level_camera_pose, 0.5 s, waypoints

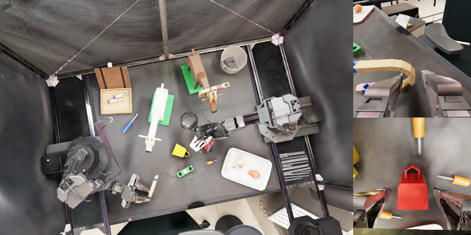R 147 1314 88, 11 99 -11, 66 1 75, 71. L -120 1313 -164, 85 43 -30, -36 4 -93, 27. Camera 1346, 1 99 15, 100 -1 0
R537829272511599489566501575071 L470828209585543470464504407027

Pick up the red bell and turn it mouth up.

R538831271512599489565500576071 L470828209585543470464504407029
